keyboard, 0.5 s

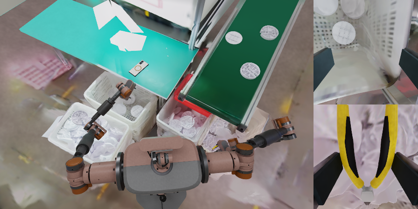R 503 1508 364, -5 95 30, -44 -29 85, 58. L -213 1231 741, 13 93 36, 49 -37 79, 77. Camera 1606, -1 89 46, 100 1 0

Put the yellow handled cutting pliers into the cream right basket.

R> a4 f5 w2 e1 j1 x35
